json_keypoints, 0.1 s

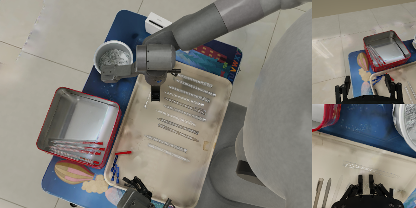R 302 -102 28, 1 0 -100, 35 -94 0, 12. L 266 212 233, 82 -14 -55, -18 -98 -2, 70. Camera 182 208 1107, 9 -25 -96, -94 -35 0
{"right": {"points": [301.1, -102.6, 148.0, 296.2, -87.2, 28.0, 307.6, -117.2, 28.0]}, "left": {"points": [167.3, 229.1, 299.8, 257.6, 167.5, 232.8, 274.0, 256.4, 234.2]}}

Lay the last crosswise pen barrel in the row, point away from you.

{"right": {"points": [306.9, -105.1, 147.7, 300.3, -90.6, 27.8, 312.4, -119.7, 27.7]}}
